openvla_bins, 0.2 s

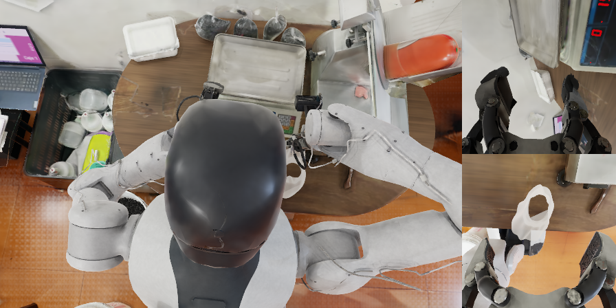R 214 -21 999, -1 13 99, 100 2 1, 120. L -54 -183 1093, 24 -61 76, -15 75 65, 67. Camera 1198, 1 -30 -95

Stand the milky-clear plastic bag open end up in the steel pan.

119 138 144 128 129 133 255 105 125 125 133 130 134 140
